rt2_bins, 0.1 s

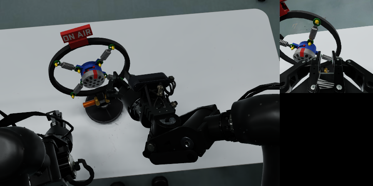R 449 27 250, 76 28 -59, 11 -94 -31, 29. L 379 230 115, 62 11 -78, 76 15 63, 31. Camera 159 14 1044, 28 -4 -96, -13 -99 0

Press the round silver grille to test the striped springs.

0 124 135 130 139 136 126 200 128 128 128 128 128 128 162
